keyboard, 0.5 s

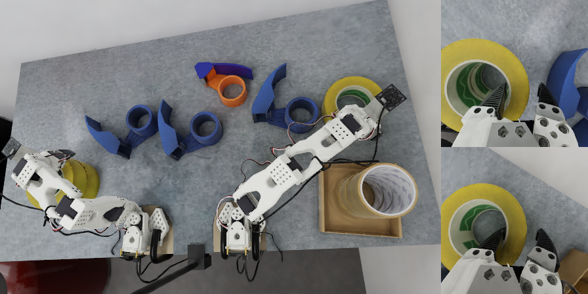R 208 663 217, 44 83 34, 57 4 -82, 46. L -509 607 134, -25 95 20, 53 -4 85, 46. Camera 700, -19 95 25, 98 19 0

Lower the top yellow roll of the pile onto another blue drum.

R> r1 s1 L> e1
